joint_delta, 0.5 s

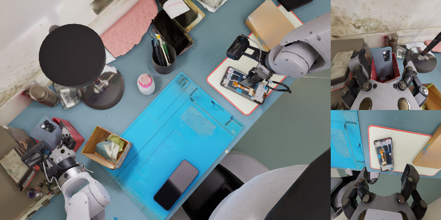R joints 67 -46 -105 -130 37 17 9, 277 -348 133, 20 4 -98, 17 -98 0, 97. L joints 56 -42 -33 -94 28 33 8, 566 250 173, 97 -8 -24, -8 -100 1, 95. Camera 271 45 998, 12 -12 -99, -69 -72 0

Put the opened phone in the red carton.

R442472561515505499552501 L508621488338464520385501
